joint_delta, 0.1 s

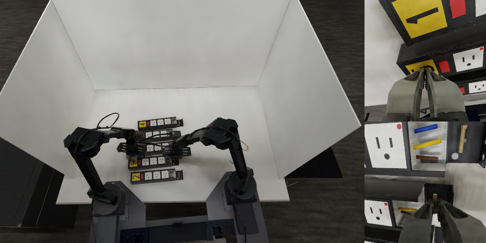R joints 49 25 37 16 22 36, 207 -4 31, -1 18 -98, -2 -98 -18, 3. L joints -20 16 44 0 49 -2, 204 215 57, -32 11 -94, -33 -94 0, 0. Camera -155 -35 1071, 49 -3 -87, -10 -99 -2

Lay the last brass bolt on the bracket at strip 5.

R504503502502499496497 L501506500499493499500
